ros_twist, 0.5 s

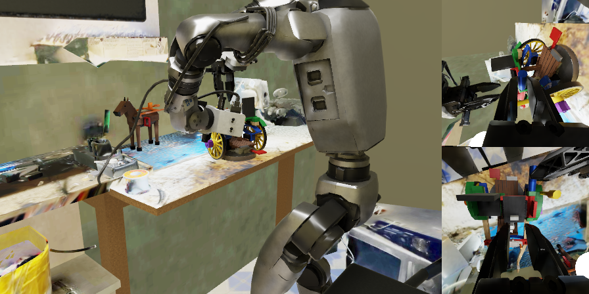R 254 46 155, -16 7 -98, 26 97 2, 20. L 194 96 108, 12 -97 -23, 3 24 -97, 12. Camera -363 749 302, 64 -71 -29, -74 -67 0

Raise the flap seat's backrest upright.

right_twist: {linear: {x: -0.003, y: 0.000, z: -0.018}, angular: {x: 0.02, y: 0.01, z: 0.02}}
right_gripper: {position: 0.021}
left_twist: {linear: {x: 0.000, y: 0.000, z: 0.000}, angular: {x: 0.00, y: 0.00, z: 0.00}}
left_gripper: {position: 0.006}
